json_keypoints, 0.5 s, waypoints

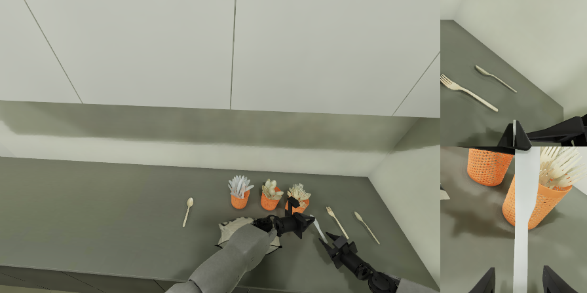R 452 -373 116, 86 32 -40, 47 -81 36, 36. L 498 -315 181, 21 -97 -8, -81 -22 54, 1. Base. Camera 155 59 884, 74 0 -67, 0 -100 0
{"right": {"points": [348.8, -411.5, 163.5, 439.1, -350.5, 105.9, 465.1, -395.5, 126.1]}, "left": {"points": [472.8, -197.9, 190.2, 489.6, -317.1, 186.4, 507.0, -312.3, 174.8]}, "base": [0.0, 0.0, 0.000]}

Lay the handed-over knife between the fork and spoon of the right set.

{"right": {"points": [364.0, -405.9, 159.1, 454.7, -345.0, 102.1, 480.5, -390.2, 122.3]}, "left": {"points": [472.8, -197.9, 190.1, 490.2, -316.9, 186.0, 506.5, -312.5, 175.2]}}
